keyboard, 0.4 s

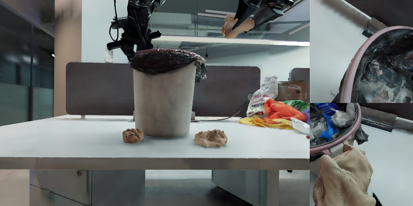R 222 -197 430, -31 54 78, 93 1 37, 42. L -70 -134 538, -19 52 83, 81 -39 43, 21. Camera 112, 0 1 100, 100 -2 0

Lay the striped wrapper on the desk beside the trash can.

R> d3 r4 s1 x42 L> d1 s2 x21
